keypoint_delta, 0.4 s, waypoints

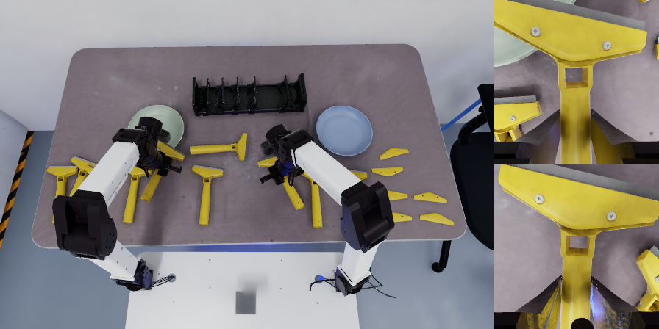R 122 910 295, 0 100 -3, 90 1 43, 23. L -275 902 322, -2 100 7, 94 4 -33, 24. Camera 964, 0 94 35, 100 0 0

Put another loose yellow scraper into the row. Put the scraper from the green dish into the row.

R489504456516500527478499489 L520514436486497523529501495
